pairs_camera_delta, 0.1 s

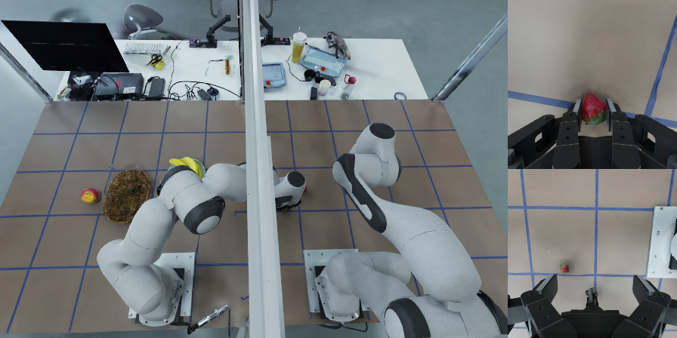R 355 49 1028, -1 48 88, 4 88 -48, 85. L 152 191 1284, -2 47 88, 98 -18 12, 26. Camera 1244, 2 -47 -88

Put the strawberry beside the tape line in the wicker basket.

L: position x=+0 y=-2 z=-2 rotation rx=-0.1 ry=+0.1 rz=+0.0 grip=-26
